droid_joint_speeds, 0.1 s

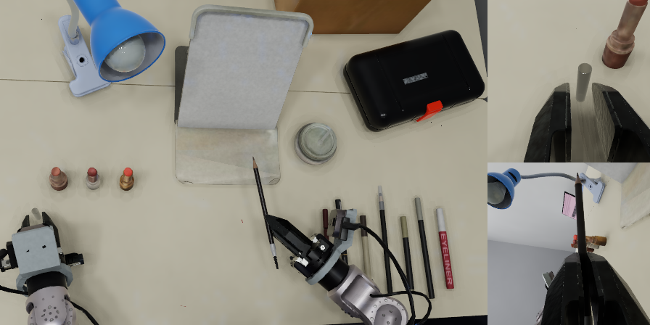R joints -13 2 -23 -2 71 66 12, 299 -26 88, 65 76 -1, 16 -14 -98, 6. L joints -6 16 23 -12 -12 38 -8, 304 306 27, 87 23 -43, 25 -97 -1, 18. Camera 142 206 874, 29 -23 -93, -2 -97 23

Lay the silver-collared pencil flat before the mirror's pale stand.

[0.00, 0.00, 0.00, 0.00, 0.00, 0.00, 0.00, 1.00, 0.46, -0.33, 0.08, -1.35, -0.32, 0.90, 0.18, 0.79]
